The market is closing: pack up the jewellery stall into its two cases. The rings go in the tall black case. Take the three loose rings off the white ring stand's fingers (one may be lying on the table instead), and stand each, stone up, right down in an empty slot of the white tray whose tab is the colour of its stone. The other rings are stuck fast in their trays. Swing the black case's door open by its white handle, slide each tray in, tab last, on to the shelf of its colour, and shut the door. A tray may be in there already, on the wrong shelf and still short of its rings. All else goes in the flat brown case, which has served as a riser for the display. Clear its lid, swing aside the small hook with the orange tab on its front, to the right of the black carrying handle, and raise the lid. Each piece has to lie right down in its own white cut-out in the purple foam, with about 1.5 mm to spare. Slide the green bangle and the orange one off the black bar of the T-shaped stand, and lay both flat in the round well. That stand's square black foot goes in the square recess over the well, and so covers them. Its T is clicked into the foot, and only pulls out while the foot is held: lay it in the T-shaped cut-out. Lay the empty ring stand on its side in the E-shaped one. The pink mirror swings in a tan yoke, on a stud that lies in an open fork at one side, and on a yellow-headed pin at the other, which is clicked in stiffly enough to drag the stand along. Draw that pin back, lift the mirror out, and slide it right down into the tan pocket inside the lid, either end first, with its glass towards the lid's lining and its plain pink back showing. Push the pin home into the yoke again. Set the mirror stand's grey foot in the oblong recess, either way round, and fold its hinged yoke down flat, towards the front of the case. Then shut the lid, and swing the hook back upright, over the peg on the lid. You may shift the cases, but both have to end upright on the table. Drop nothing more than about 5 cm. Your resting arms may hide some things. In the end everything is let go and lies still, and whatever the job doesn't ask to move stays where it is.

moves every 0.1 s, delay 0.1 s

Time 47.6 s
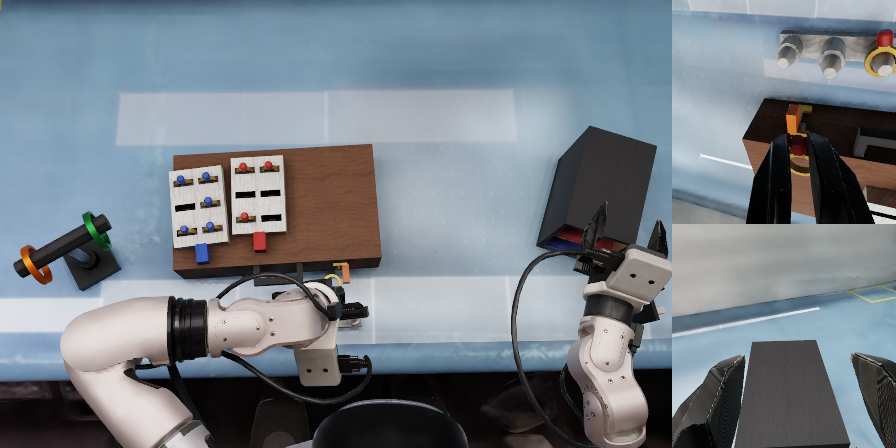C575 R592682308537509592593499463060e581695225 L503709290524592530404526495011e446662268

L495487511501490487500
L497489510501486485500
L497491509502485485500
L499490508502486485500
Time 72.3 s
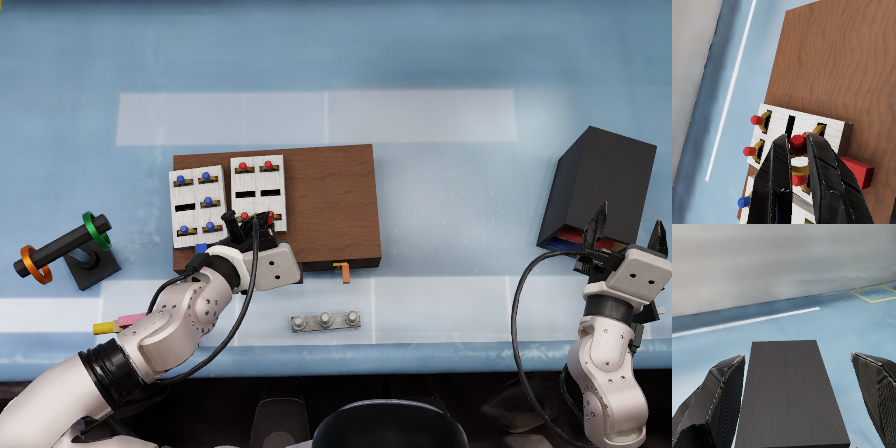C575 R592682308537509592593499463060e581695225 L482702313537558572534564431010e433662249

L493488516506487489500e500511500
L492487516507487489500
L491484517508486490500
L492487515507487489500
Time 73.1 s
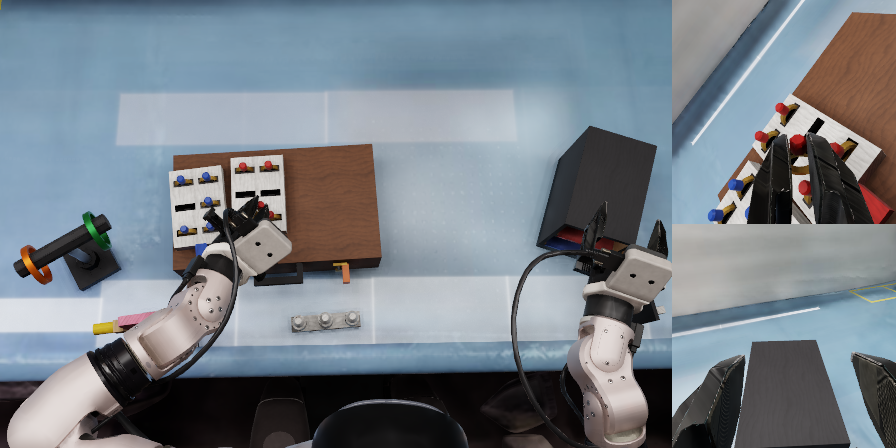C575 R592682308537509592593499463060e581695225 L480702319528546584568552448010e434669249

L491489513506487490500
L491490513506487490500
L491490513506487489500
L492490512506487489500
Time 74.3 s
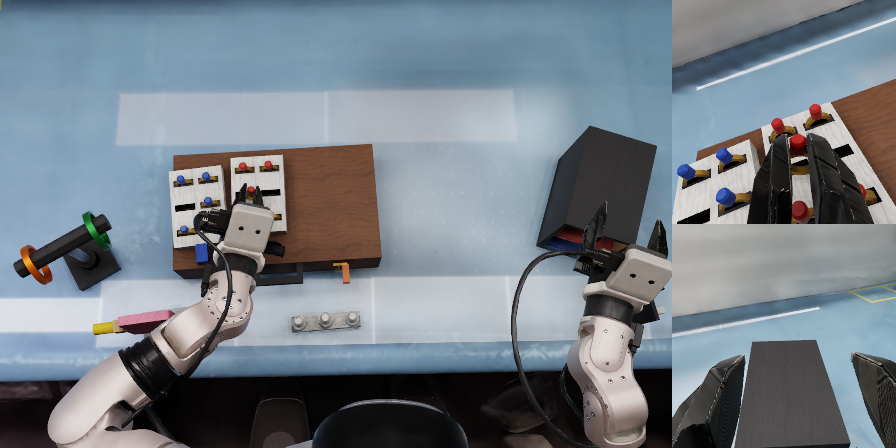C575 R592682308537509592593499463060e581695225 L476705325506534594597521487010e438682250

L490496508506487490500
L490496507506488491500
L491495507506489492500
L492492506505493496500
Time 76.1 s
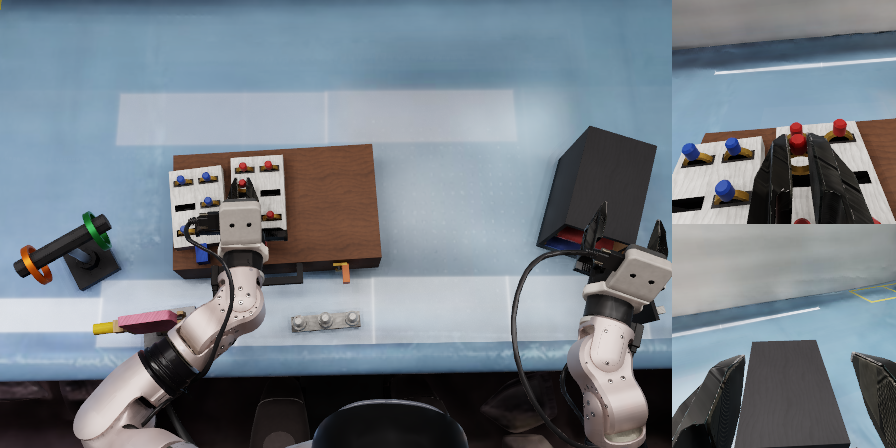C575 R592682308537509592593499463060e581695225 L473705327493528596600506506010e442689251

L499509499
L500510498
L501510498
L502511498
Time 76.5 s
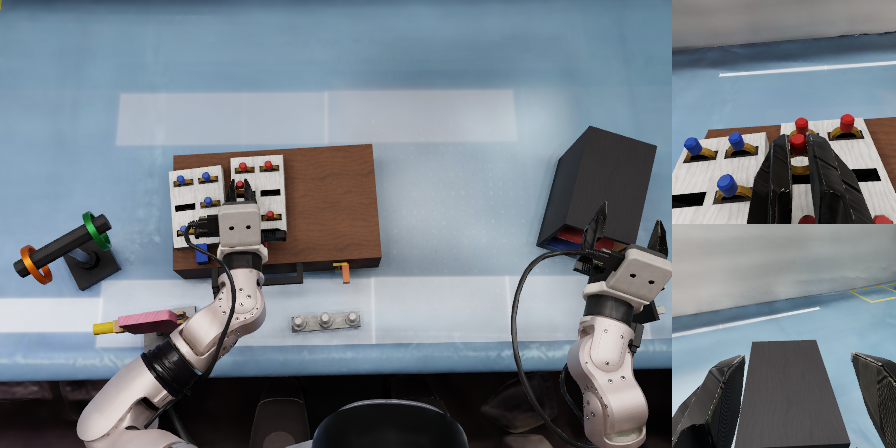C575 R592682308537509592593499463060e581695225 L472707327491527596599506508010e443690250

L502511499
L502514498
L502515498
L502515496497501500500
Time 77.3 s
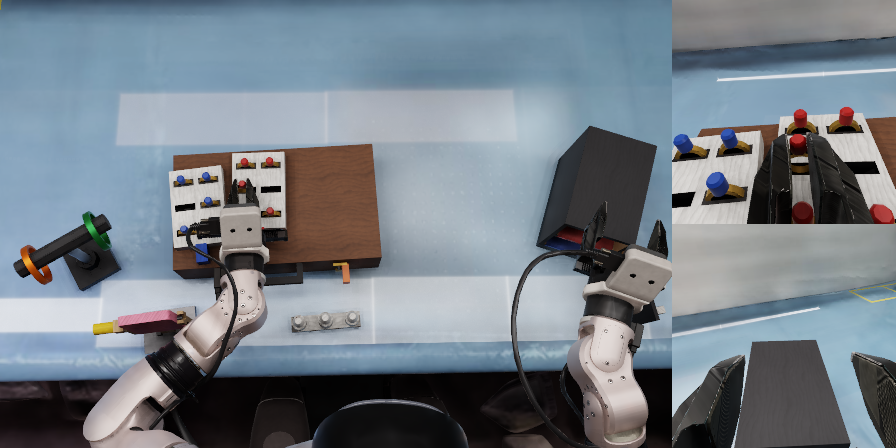C575 R592682308537509592593499463060e581695225 L472708328492523597600505507010e444692249

L501511496496500500500
L500511496496500500500
L500509496497500501500
L501508497497501501500
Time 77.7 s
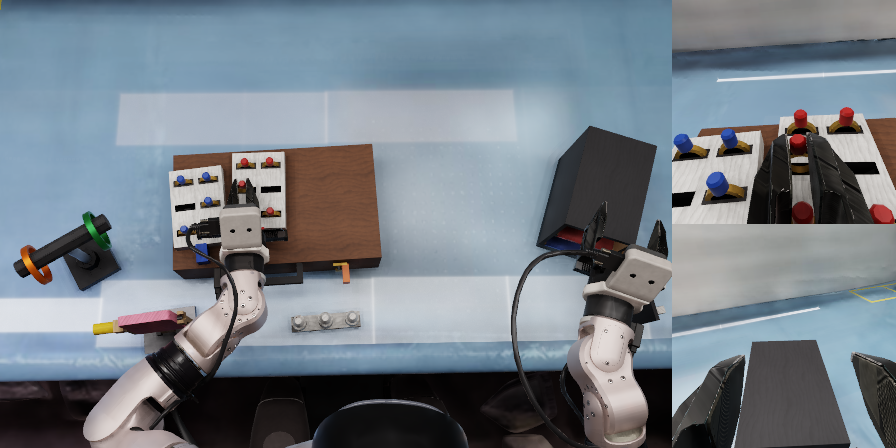C575 R592682308537509592593499463060e581695225 L472708328492523597600504508010e444692249

L501507497
L500507497
L500507497
L500507497
L500507497
L500507497
L500507497
L500506498
L500506497
L500507497
L500501497
L500496497
L501492497
L501487499
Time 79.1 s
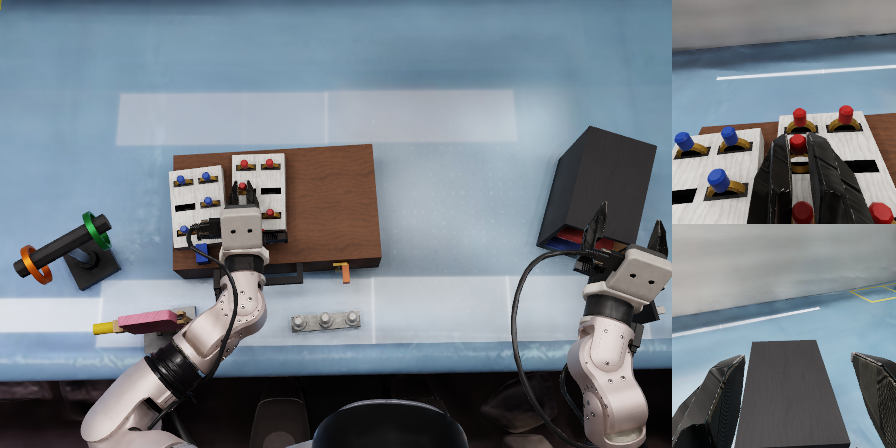C575 R592682308537509592593499463060e581695225 L472709327492526596600506507010e443691249

L500488500
L500488502502499498500
L500487504504499498500
L500487504504499498500
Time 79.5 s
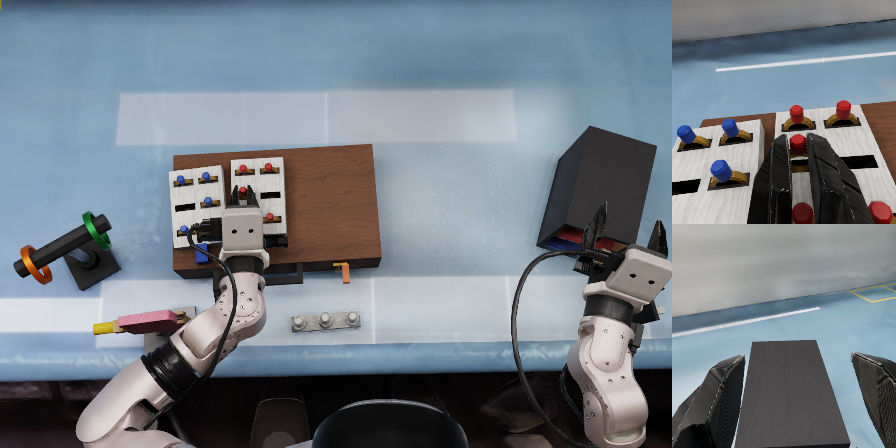C575 R592682308537509592593499463060e581695225 L473709326492530595600507506010e442690249

L500487504504500498500
L500488504504500498500
L501489504504500499500
L500492503503500499500
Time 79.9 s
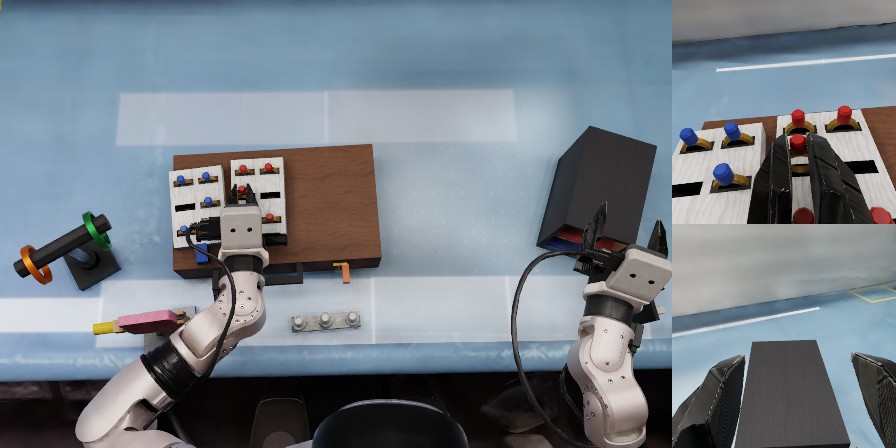C575 R592682308537509592593499463060e581695225 L472708326492529595600506507010e442690250

L500495502
L500497500
hold
hold
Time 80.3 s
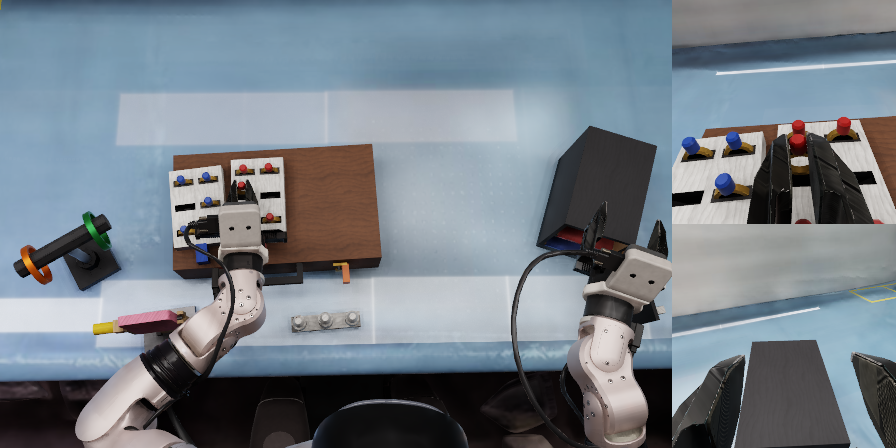C575 R592682308537509592593499463060e581695225 L472706327492527596600505507010e442689250

hold
hold
L500504500
L500507499500499500500
L500508498
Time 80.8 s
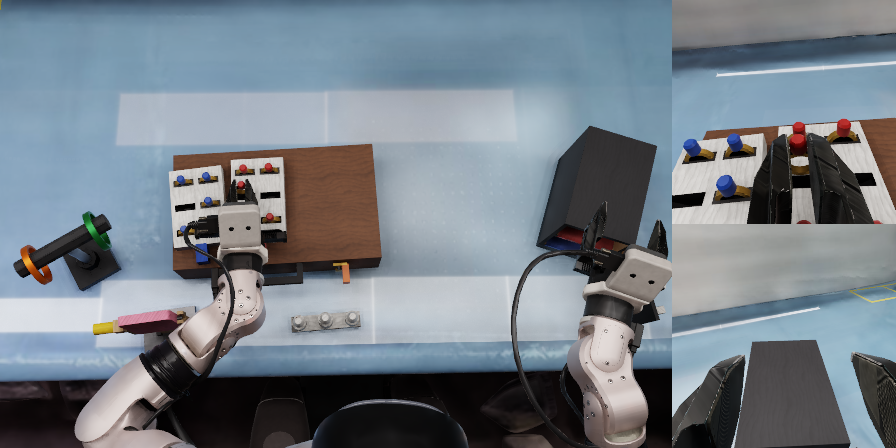C575 R592682308537509592593499463060e581695225 L472706327492526596600506507010e442690250

L501508496
L501508498
L502510500
L502512501
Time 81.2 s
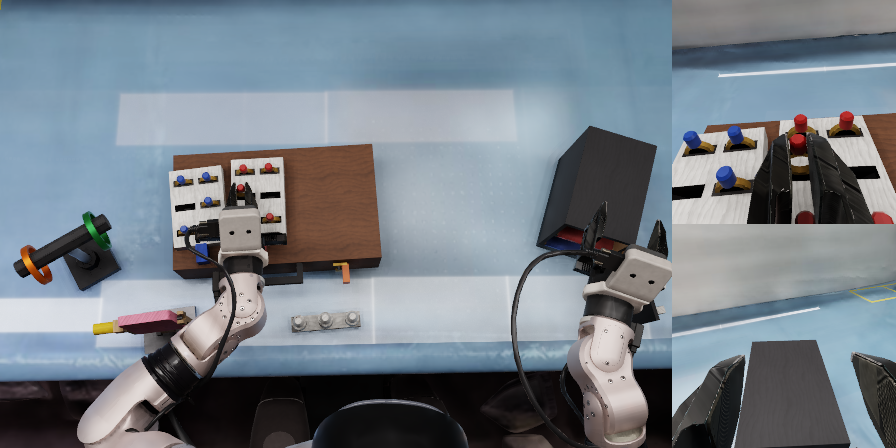C575 R592682308537509592593499463060e581695225 L472707327491526596600505508010e443691249

L501514500
L501512499
L501511498
L501511497496500501500
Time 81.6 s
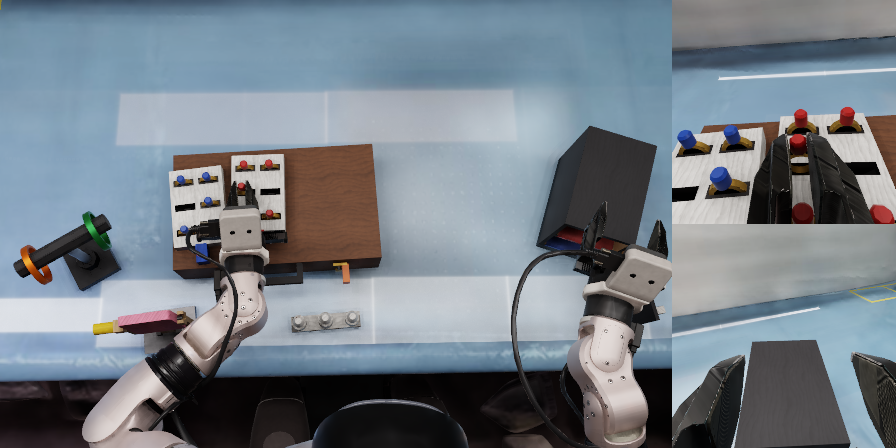C575 R592682308537509592593499463060e581695225 L472708327491524597600505508010e444692249

L501511497496500501500
L501511497496500501500
L502511497496501501500
L501511497496501501500
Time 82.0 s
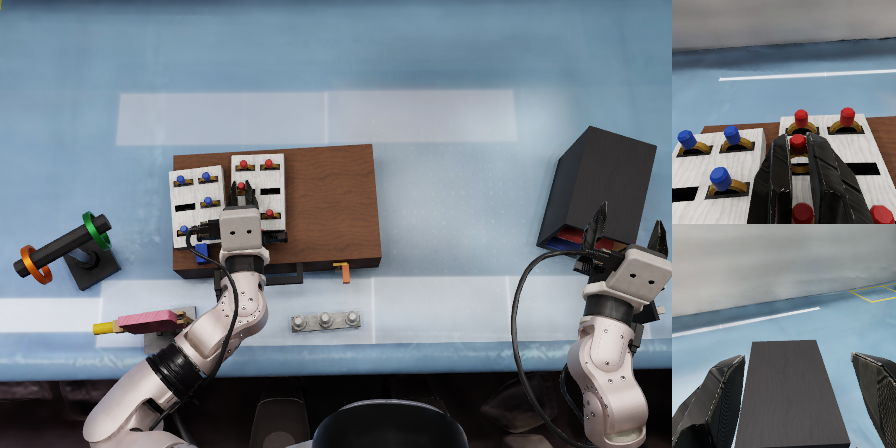C575 R592682308537509592593499463060e581695225 L472708327490523597600504509010e444692249

L501509497497501500500
L501509497497500501500
L501509497497500501500
L501509497497500501500
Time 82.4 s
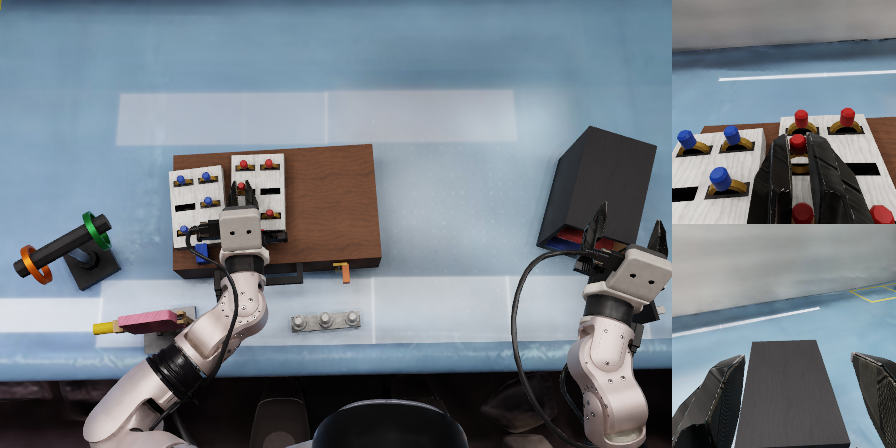C575 R592682308537509592593499463060e581695225 L472708327490523597600504509010e444692249

L501509497496501501500
L501509497496501501500
L501509497497501501500
L501509497497501501500
L501508497497501501500
L501509497497501501500
L501504497497501501500
L501498497497501501500
L501493497497500500500
L501489498
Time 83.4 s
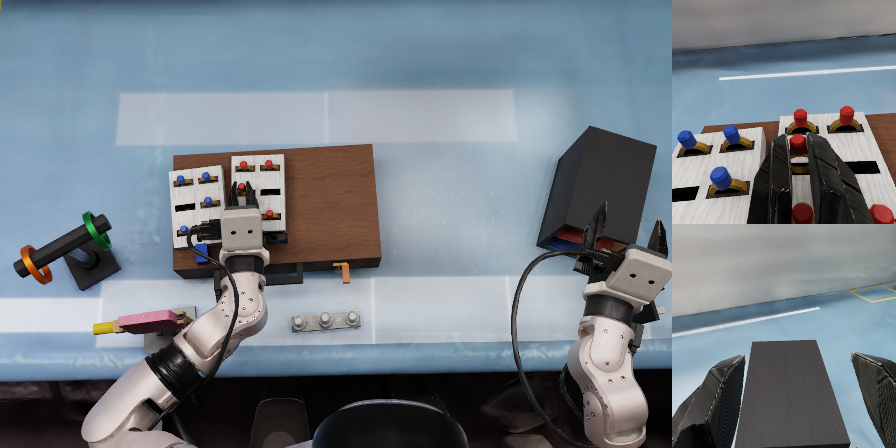C575 R592682308537509592593499463060e581695225 L472709327491526596600506507010e443691249

L501489500
L500490501
L500492502
L500492502
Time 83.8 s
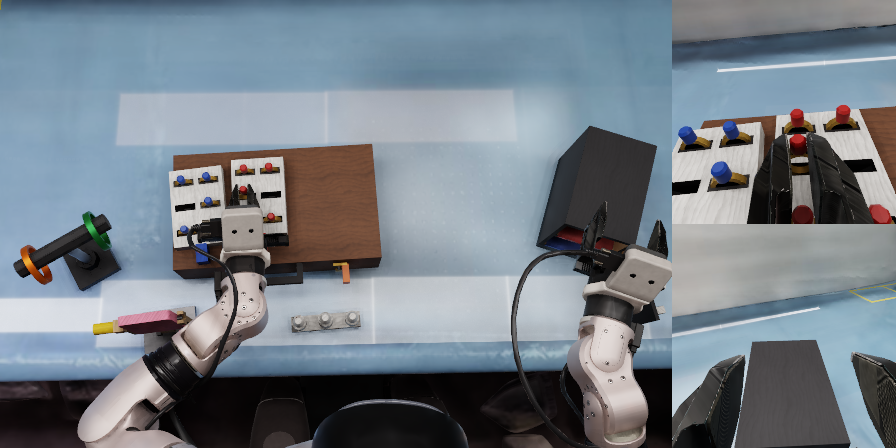C575 R592682308537509592593499463060e581695225 L473708326491529595600506507010e443690249

L500492502
L500492502
L500494502
L499496501
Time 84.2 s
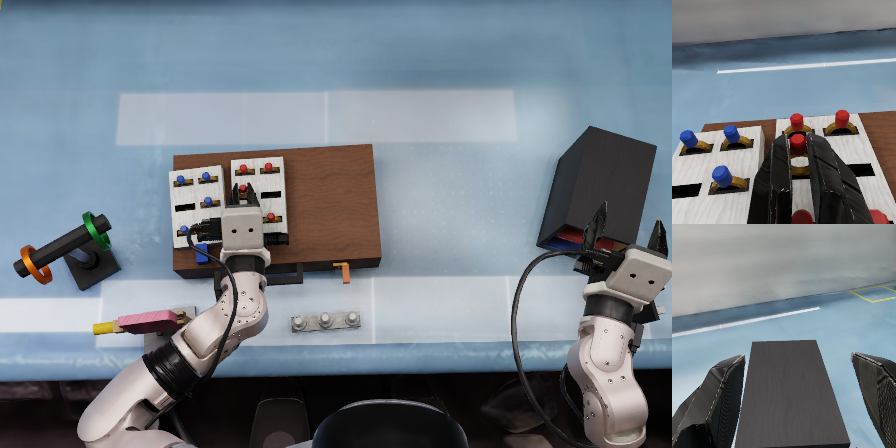C575 R592682308537509592593499463060e581695225 L473707326491528596600506507010e443690250

L499497501
L500498500
hold
hold
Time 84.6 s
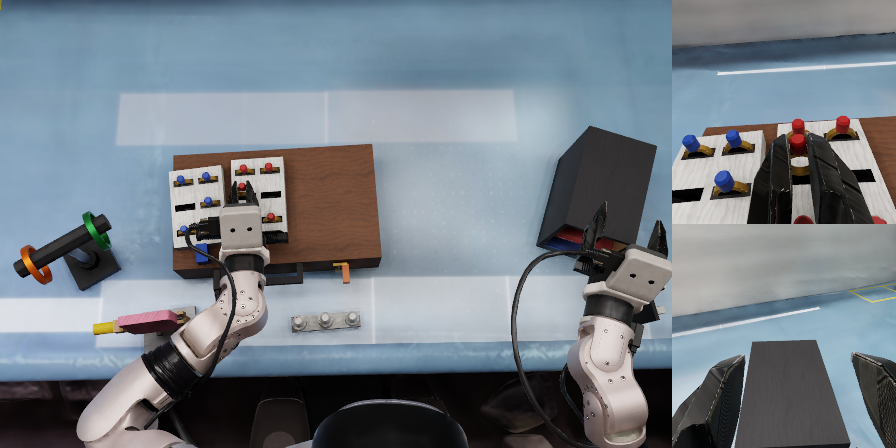C575 R592682308537509592593499463060e581695225 L473706327491527596600505508010e443690250

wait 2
L500504500
L500507501501499500500
L500508500
L500508497
L500508498
L501510499
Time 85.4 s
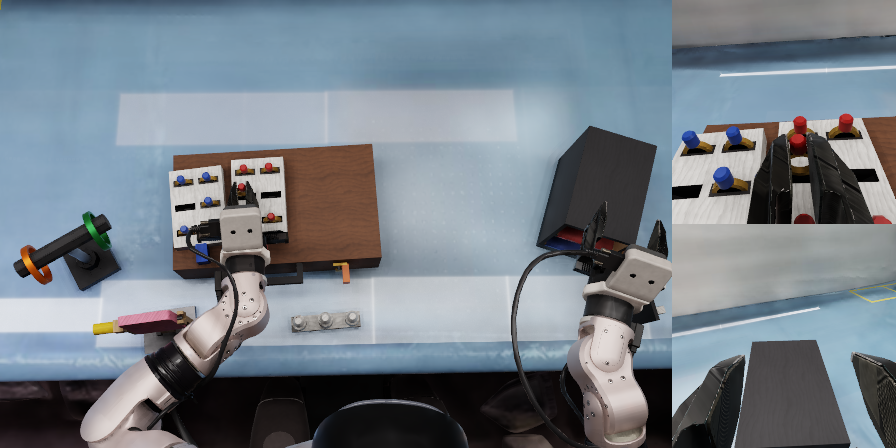C575 R592682308537509592593499463060e581695225 L472707327490525596599504509010e443691249

L501513500
L501515499
L501516498497501501500
L500516496496501501500
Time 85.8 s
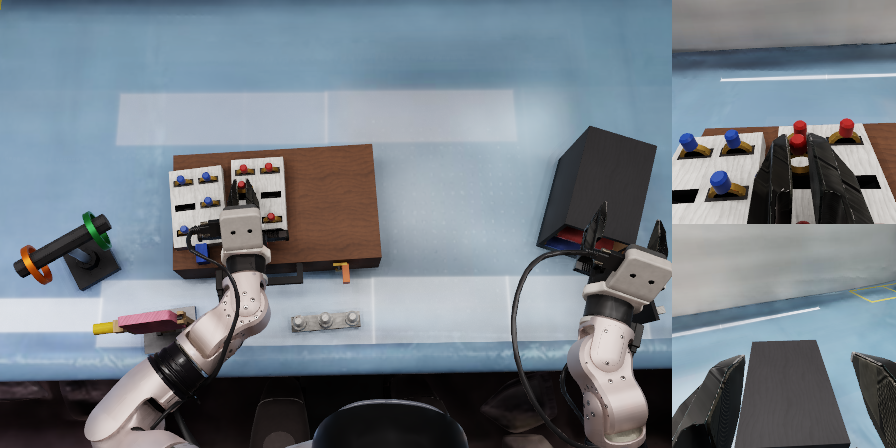C575 R592682308537509592593499463060e581695225 L472707328489522597599503510010e444692249

L501516495495501502500
L501516495495501502500
L501516495494501502500
L501516495495501502500
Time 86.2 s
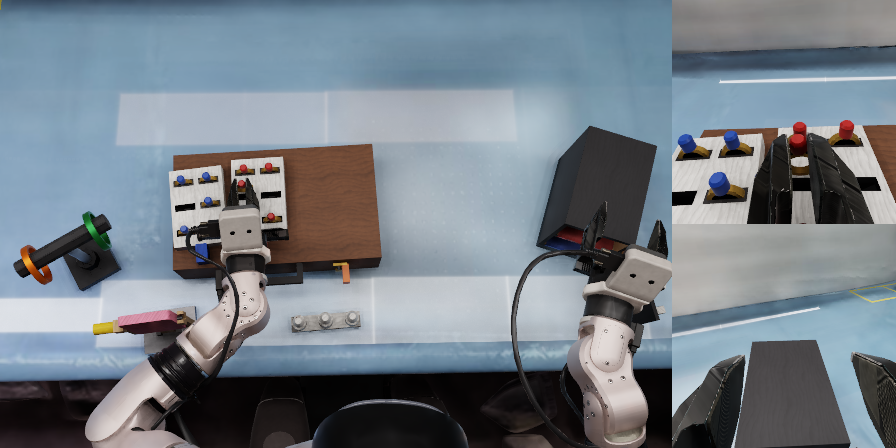C575 R592682308537509592593499463060e581695225 L472707328490521597599502510010e444692249

L500516495494501502500
L501514496495500502500
L500513496495500501500
L500512496495500501500
L500512496496501501500
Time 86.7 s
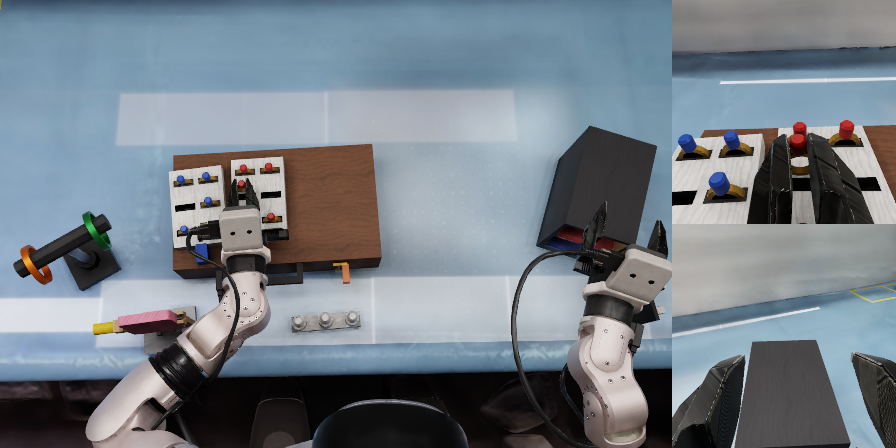C575 R592682308537509592593499463060e581695225 L472707328490521597599502510010e444692249

L500513496495501501500
L500513496495500501500
L500513496495500502500
L500513496495500502500
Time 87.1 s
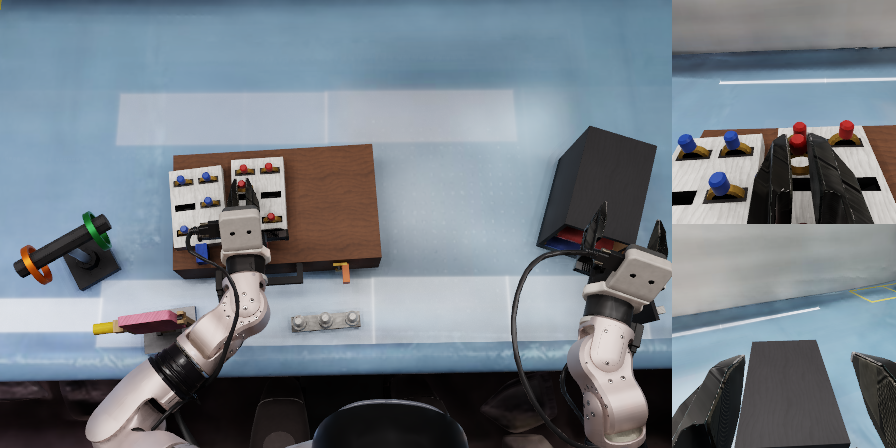C575 R592682308537509592593499463060e581695225 L472707328490521597599502510010e444692249

L500512496495500502500
L500512497495500501500
L500512497495501501500
L500512496496500501511
L500513496495501501511
L500512496496500501507
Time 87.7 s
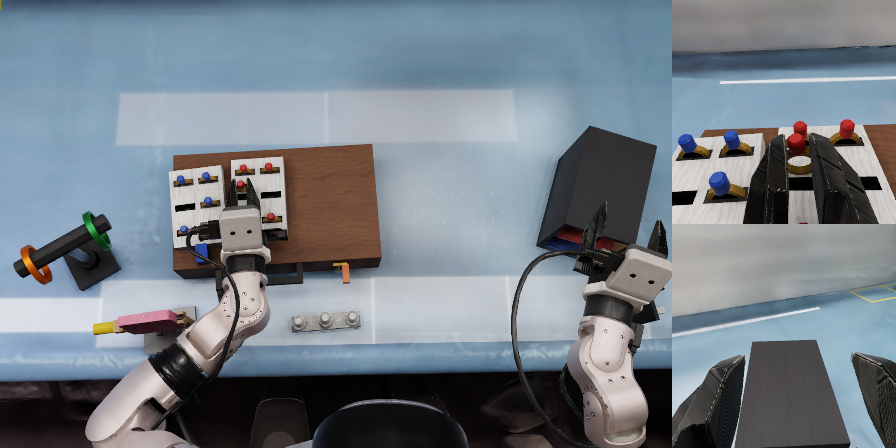C575 R592682308537509592593499463060e581695225 L472708328490521597599503510016e444692249

L501509497497501501500
L501508498497500500500
L501507498
L500507498
L501507498
L501507498
L501508498497501501500
L501507497497501501500
L501507498
L500507498
L500507498
L500507498
L501507498
L501507498
L500507497
L500507498
L500504499499500500500
L500501500
L500500500500499500500
L500499501501499500500
L499497501501499499493
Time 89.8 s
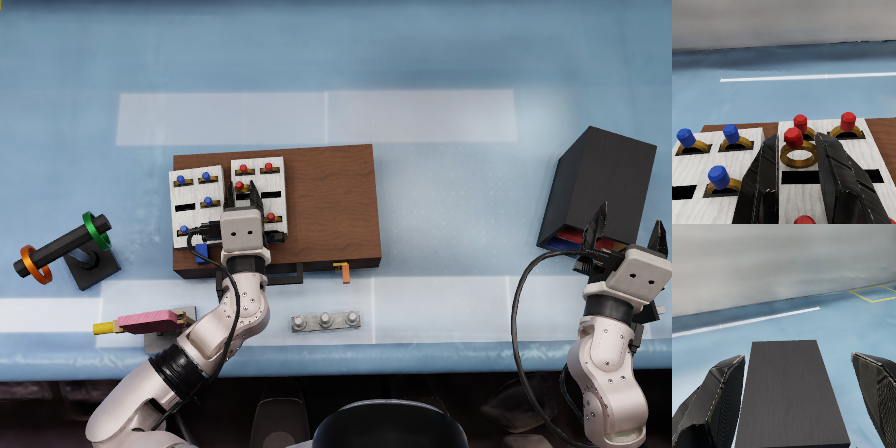C575 R592682308537509592593499463060e581695225 L472708327490522597599503510020e444692249

L499496501502500499493
L500495501502500499489
L500494501502500500489
L499495501501500500481
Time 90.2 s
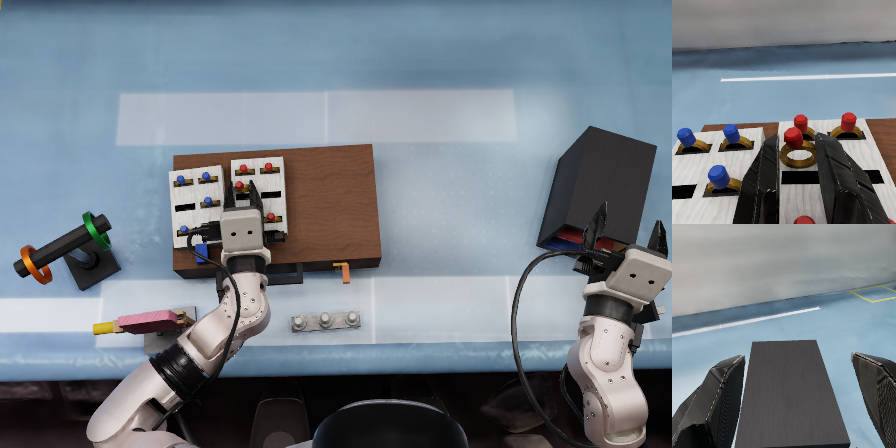C575 R592682308537509592593499463060e581695225 L472709327489522597599503510020e444693249

L499495501501500500481
L499495501501500500481
L499495501
L499495501
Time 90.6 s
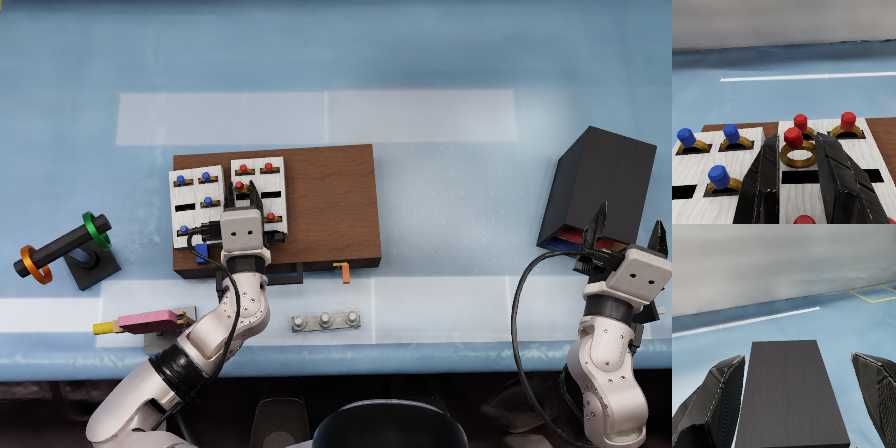C575 R592682308537509592593499463060e581695225 L472709327490523597599504510020e444692249

L500495502
L500495502
L500496501
L500496501
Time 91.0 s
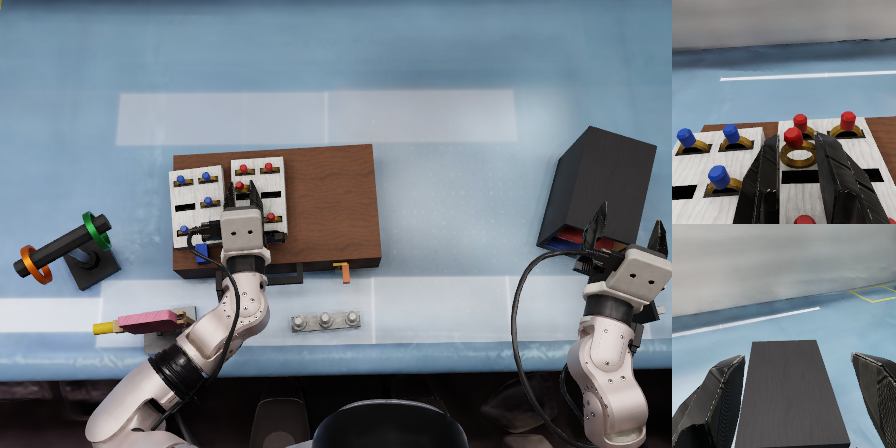C575 R592682308537509592593499463060e581695225 L472708327490523597599504510020e444692249

L500496501
L500497501
L500497501
L500497501
L500498501
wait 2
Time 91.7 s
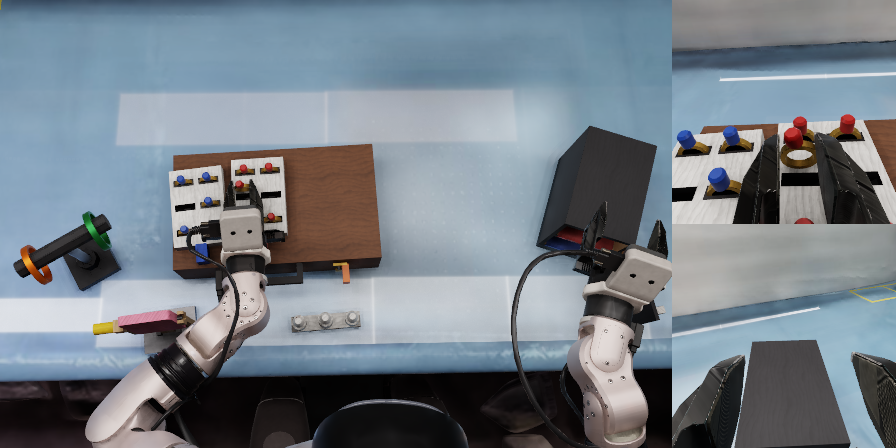C575 R592682308537509592593499463060e581695225 L472708328490523597599503510020e444692249

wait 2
L500500498498500502490
L501500496496501504490
L503501494494501506490
L504503493493502507490
L503504495494501505490
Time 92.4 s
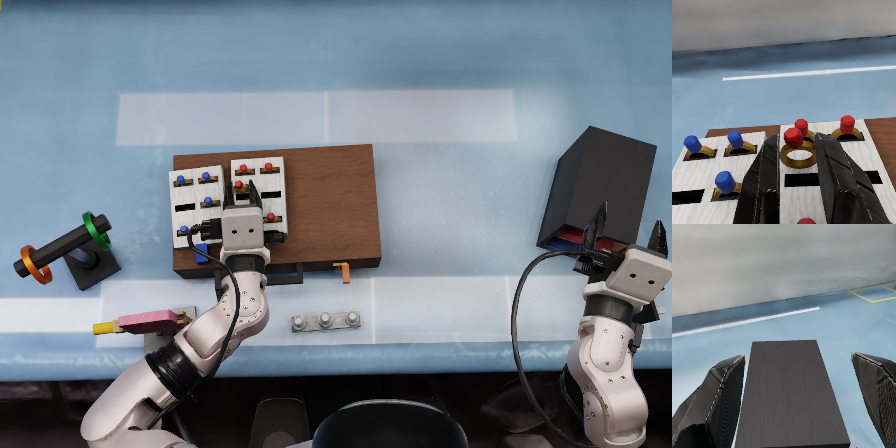C575 R592682308537509592593499463060e581695225 L472707327489525596599508509020e443691250

L501504496496501502490
L501504498
L501503498
L501503499
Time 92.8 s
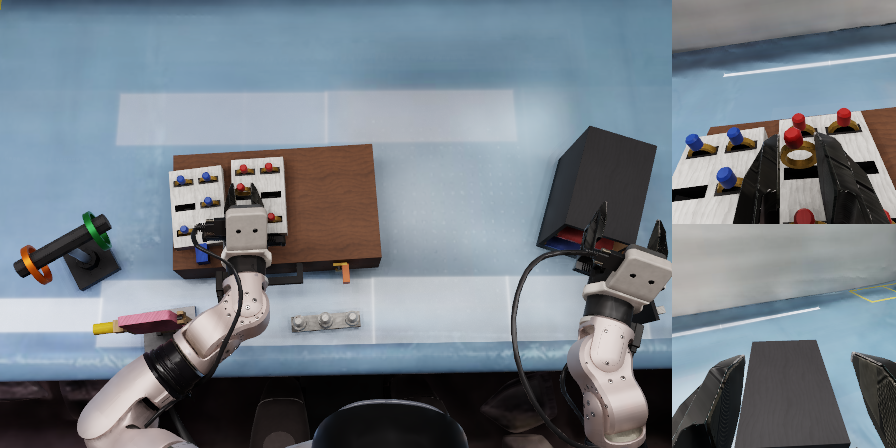C575 R592682308537509592593499463060e581695225 L473707326490528596599511508020e443690250

L501503499
L501503499
L501503499
L501502499
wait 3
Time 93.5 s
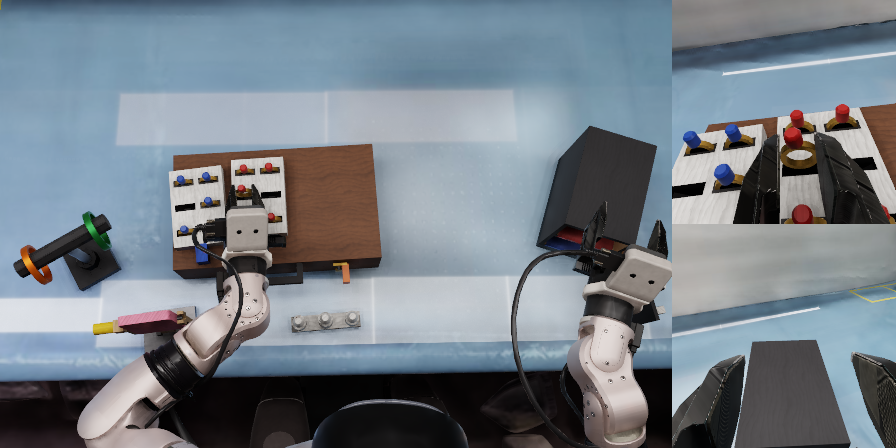C575 R592682308537509592593499463060e581695225 L473708326490529595599511507020e443690250

hold
L500503500
L500506500500500501490
L499508500
L498507501
L499505500
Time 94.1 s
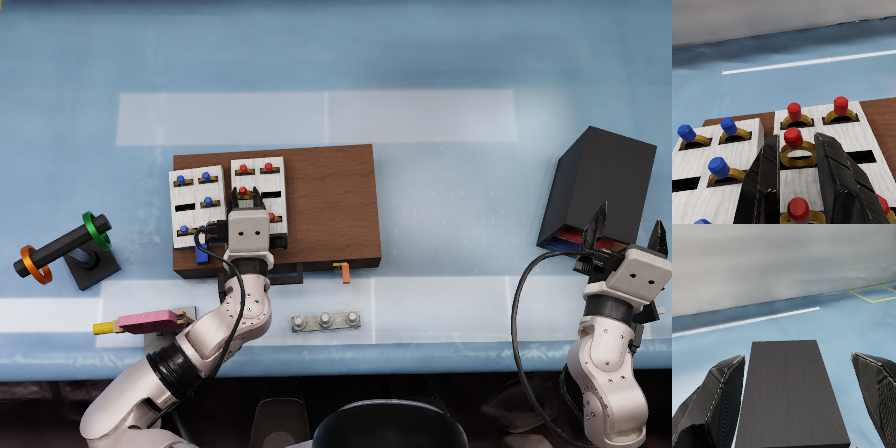C575 R592682308537509592593499463060e581695225 L473710326490529595599511507020e443691250

L499505501
L499506501
L499505501
hold
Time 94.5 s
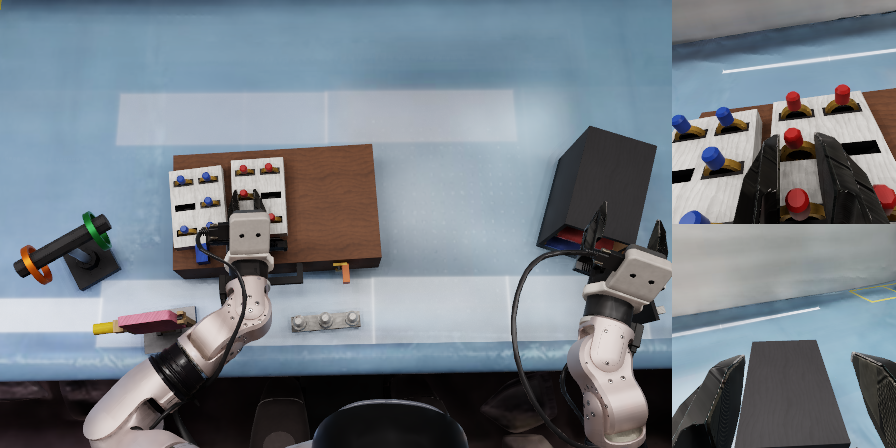C575 R592682308537509592593499463060e581695225 L473712326490529595599512507020e444692249

hold
hold
hold
L500501500499500501514
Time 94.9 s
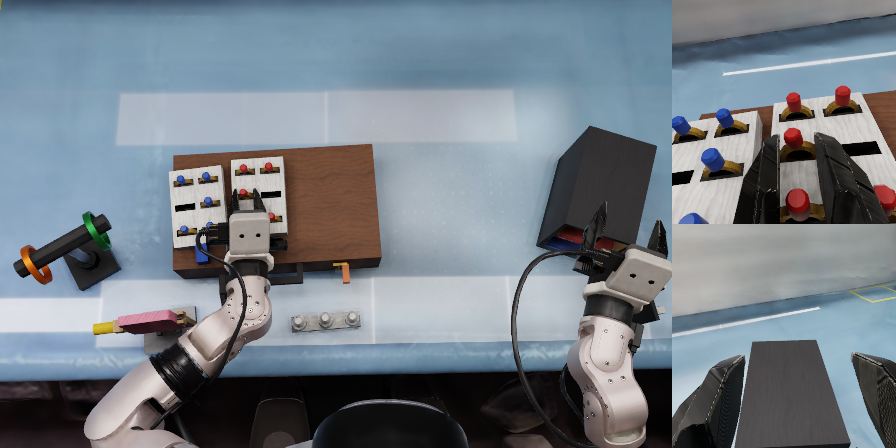C575 R592682308537509592593499463060e581695225 L473712326490528595599512507020e444692249

L500501500499500501507
hold
hold
hold
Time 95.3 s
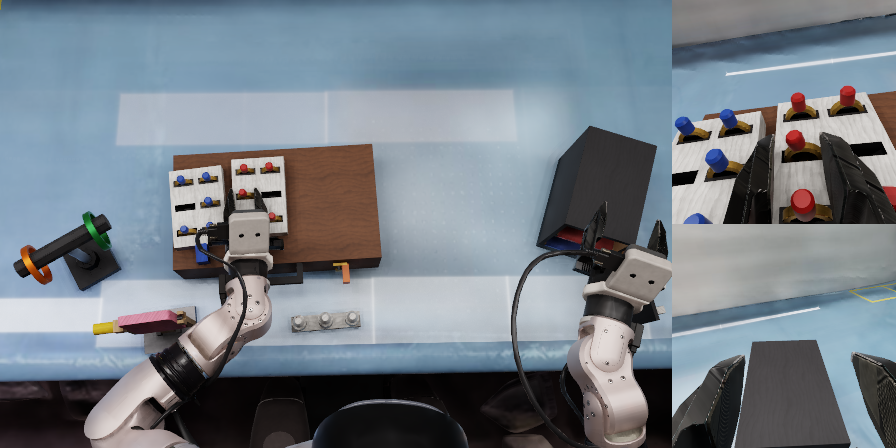C575 R592682308537509592593499463060e581695225 L472712326488528595599512508026e444692250

hold
hold
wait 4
L501490495
L502480490
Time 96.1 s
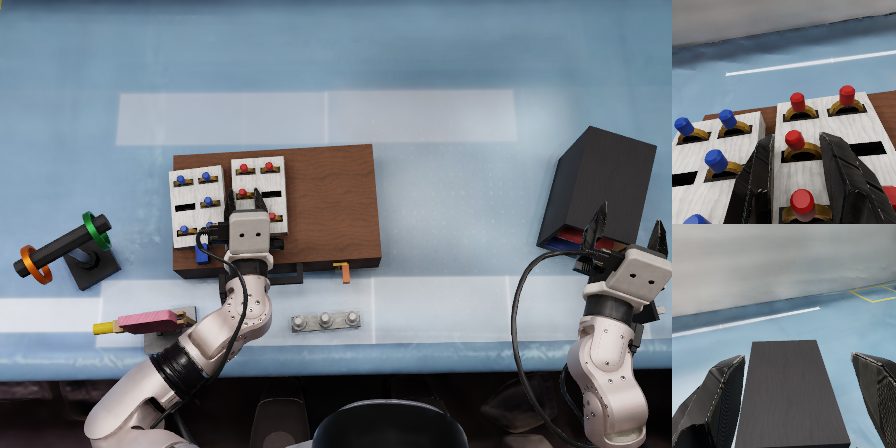C575 R592682308537509592593499463060e581695225 L473712326489529595599513508026e444691249

L504476477501500498500
L503474469502499497500
L502480475502499497500
L505485474502499496500
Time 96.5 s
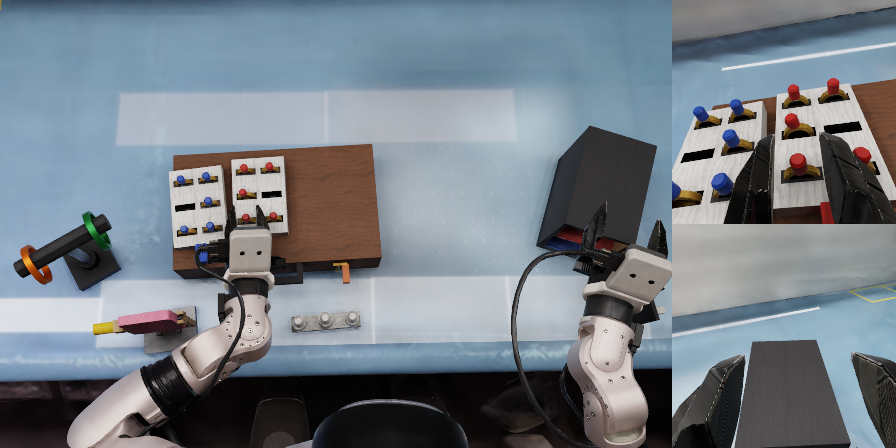C575 R592682308537509592593499463060e581695225 L474707317490532594599513506026e440689246

L505491469502498495500
L505493466502499495500
L506497473503499495507
L506502480503499495507
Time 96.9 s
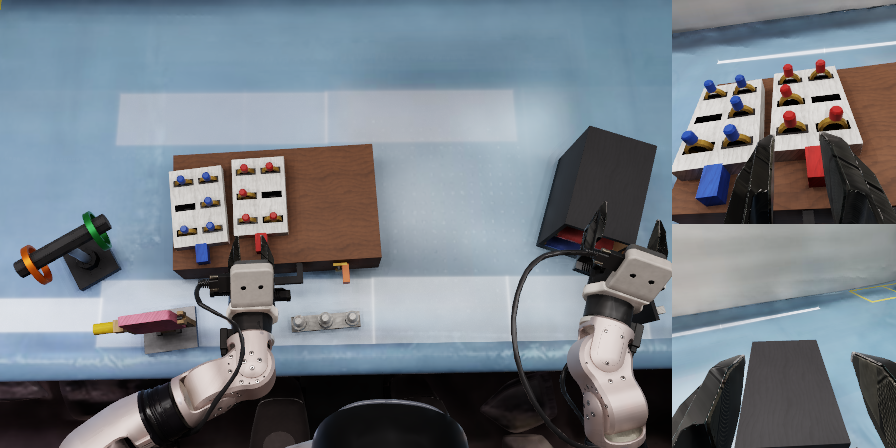C575 R592682308537509592593499463060e581695225 L476707306491534594599509506027e439689241

L506505484502499495500
L503502490502499496500
L502502496502499497500
L502504500502499497500
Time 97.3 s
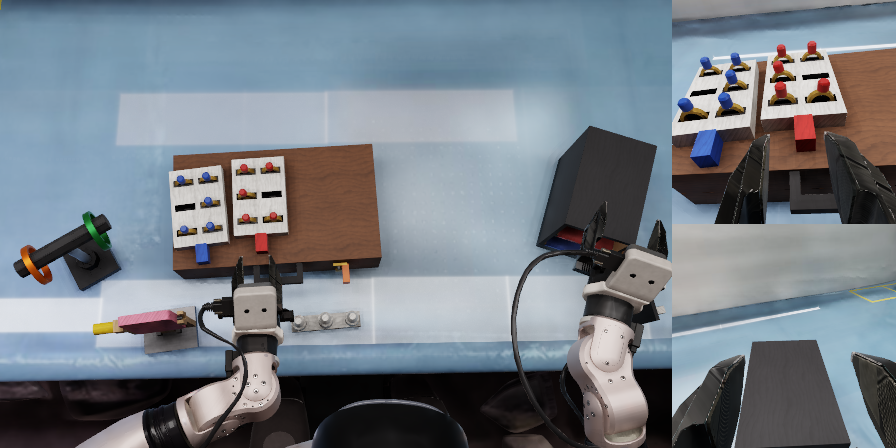C575 R592682308537509593593499463060e581695225 L478709301492534594600505506032e439690237

L501507501
L500507501
L500506501501499498500
L501506501
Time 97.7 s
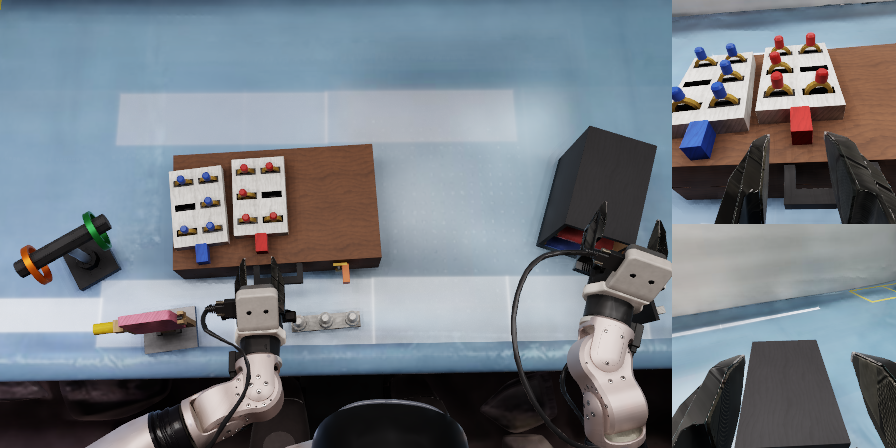C575 R592682308537509593593499463060e581695225 L478712301492534594600503507032e440692236

L500506501
L500504501
hold
hold
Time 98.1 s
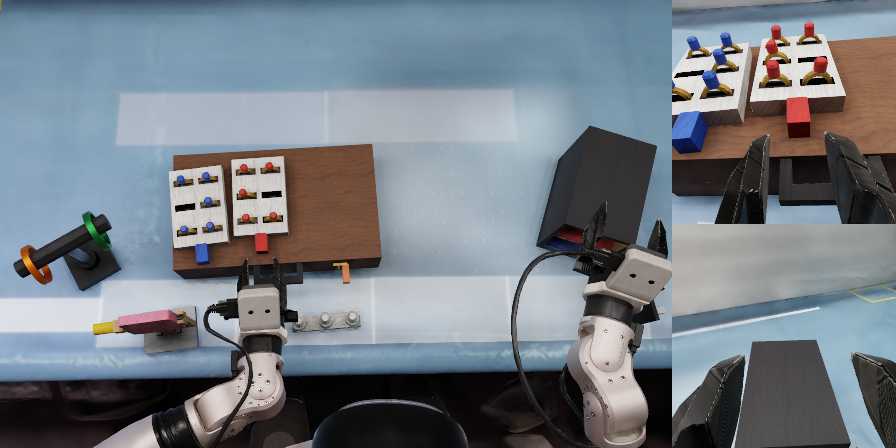C575 R592682308537509593593499463060e581695225 L479715302493534594600502507032e441693236

L499497500
L499497500
L499498500
hold
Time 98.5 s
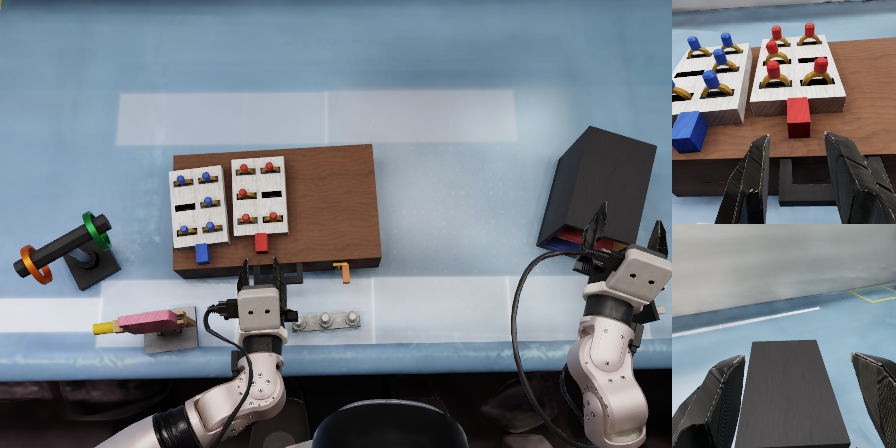C575 R592682308537509593593499463060e581695225 L479715302493534594600502507032e441693236

hold
hold
hold
L500502506500500499500
L500503512
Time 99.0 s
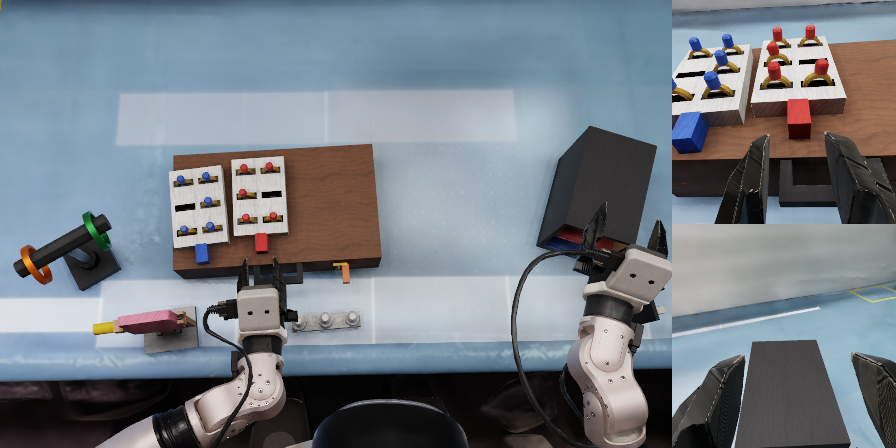C575 R592682308537509593593499463060e581695225 L479714302493533594600501507032e441693236

L500505515
L499505513
L499505509
L498504508
